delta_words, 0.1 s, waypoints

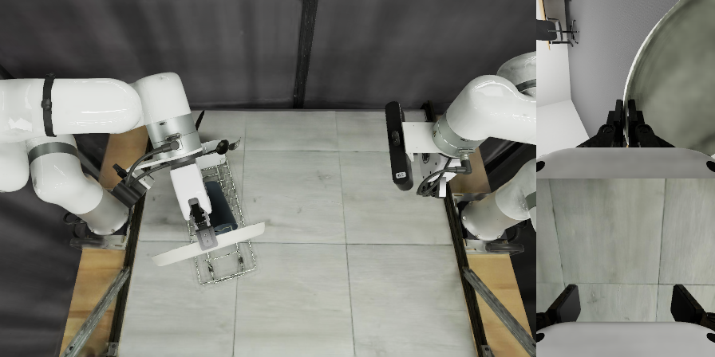R 341 697 326, 5 100 4, -2 4 -100, 89. L -109 625 154, 25 59 -77, -20 81 55, 5. Camera 984, 0 91 41, 100 0 0

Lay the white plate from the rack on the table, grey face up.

L right 21 up 38 away 9 tipright 1 close 5
